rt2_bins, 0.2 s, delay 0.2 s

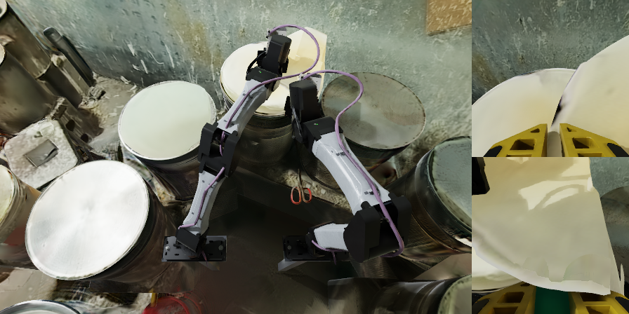R 404 -150 1067, 84 -19 -50, -22 -97 -1, 18. L 607 -71 1078, 93 -10 -35, -12 -99 -2, 9. Camera -122 45 1694, 46 2 -89, 0 -100 -2

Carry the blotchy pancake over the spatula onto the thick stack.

0 136 141 117 128 127 134 255 133 143 130 128 127 133 255
